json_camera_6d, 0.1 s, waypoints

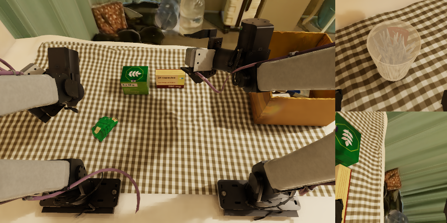R 56 -172 529, -82 -32 48, 7 -87 -48, 88. L -368 -40 555, -74 4 67, 42 -75 52, 89. Camera 548, -1 -53 -85
{"right": {"position": [0.056, -0.172, 0.529], "rotation": [-0.573, 0.363, -0.734, 0.065, -0.873, -0.483], "gripper": 0.088}, "left": {"position": [-0.368, -0.040, 0.555], "rotation": [-0.520, -0.665, -0.535, 0.421, -0.745, 0.517], "gripper": 0.089}}

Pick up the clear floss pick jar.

{"right": {"position": [0.056, -0.172, 0.529], "rotation": [-0.569, 0.360, -0.740, 0.067, -0.876, -0.477], "gripper": 0.089}, "left": {"position": [-0.374, -0.049, 0.547], "rotation": [-0.465, -0.646, -0.606, 0.425, -0.763, 0.488], "gripper": 0.089}}
